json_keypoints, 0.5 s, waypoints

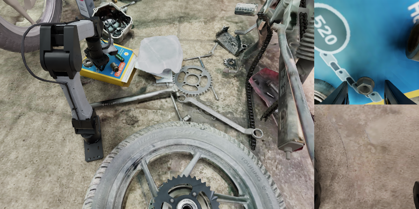R 273 -449 309, 49 -2 -87, -2 -100 1, 98. L 71 738 65, -9 15 -98, 49 -85 -18, 40. Camera 184 6 779, 12 53 -84, 97 -24 -1
{"right": {"points": [213.8, -447.1, 412.8, 274.6, -390.4, 308.1, 271.8, -508.4, 309.0]}, "left": {"points": [82.6, 719.4, 182.7, 86.0, 712.1, 59.3, 56.6, 763.3, 70.0]}}

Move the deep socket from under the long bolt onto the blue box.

{"right": {"points": [213.8, -447.1, 413.0, 274.8, -390.3, 308.3, 271.7, -508.4, 309.2]}, "left": {"points": [92.3, 714.6, 225.7, 96.9, 705.6, 102.2, 67.0, 758.4, 112.6]}}
